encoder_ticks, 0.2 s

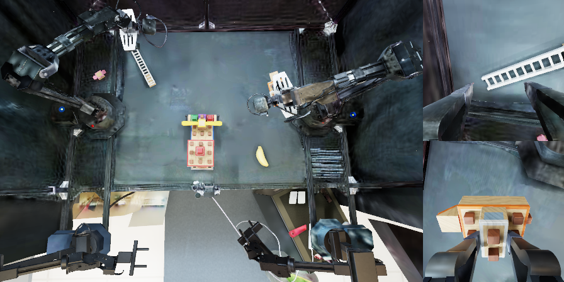R joints 16 -26 36 -23 88 0, 28 -266 187, 41 -2 -91, -86 -33 -38, 31. L joints 57 -9 30 2 54 53, 292 289 132, 22 -11 -97, -98 -4 -22, 53. Camera -310 -5 1035, 19 -1 -98, -1 -100 1
2227,1748,2456,1786,3048,2044,31,2693,1948,2391,2073,2665,2653,53

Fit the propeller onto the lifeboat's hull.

2202,1751,2443,1817,3040,2051,19,2723,1931,2413,2070,2673,2656,53
